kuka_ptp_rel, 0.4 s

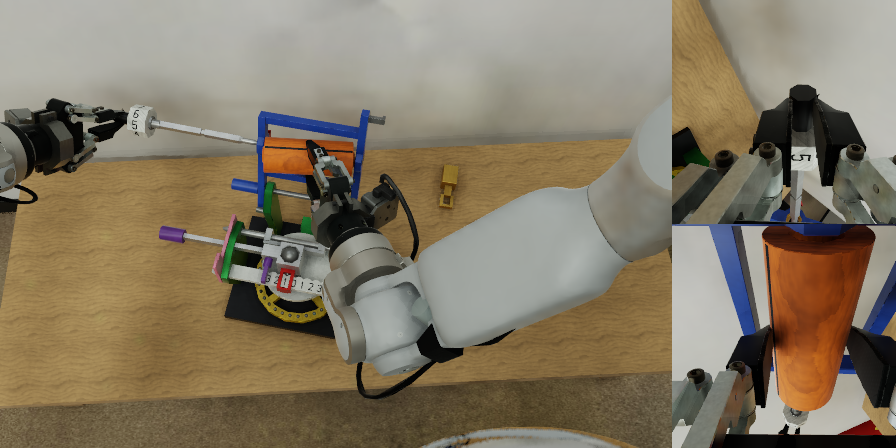R joints 47 81 -109 108 -103 32 -66, 568 52 450, 90 27 -34, -38 10 -92, 48. L joints 23 -51 -26 -80 -149 25 -64, 651 316 448, 63 -45 -63, 63 -17 76, 16. Camera 129 45 1214, 41 -3 -91, -6 -100 0

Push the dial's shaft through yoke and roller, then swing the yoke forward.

R: PTP_REL {A1 -0.64, A2 -0.63, A3 0.64, A4 -0.56, A5 -1.09, A6 0.64, A7 0.81}
R: GRIP(3.3)
L: PTP_REL {A1 0.03, A2 -0.20, A3 -0.25, A4 0.02, A5 0.13, A6 0.13, A7 -0.11}
L: GRIP(0.0)
